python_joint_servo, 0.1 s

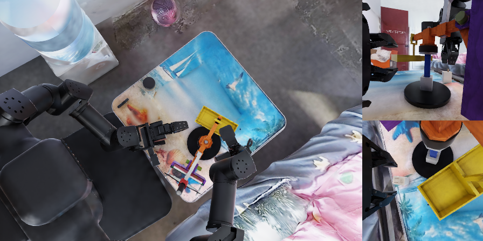R joints -53 -40 82 -79 -5 49 53, 486 -268 92, 3 3 -100, 97 -23 3, 56. L joints -23 18 -95 -80 -28 49 43, 418 -47 111, 91 -41 -1, -1 0 -100, 50. Camera 313 -153 1497, 7 9 -99, 78 -62 0
right.servo_j([-0.930, -0.701, 1.432, -1.383, -0.096, 0.848, 0.930])
right.gripper.move(0.056)
left.servo_j([-0.409, 0.311, -1.658, -1.395, -0.482, 0.858, 0.757])
left.gripper.move(0.050)

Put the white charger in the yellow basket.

right.servo_j([-0.927, -0.669, 1.421, -1.339, -0.109, 0.875, 0.931])
right.gripper.move(0.057)
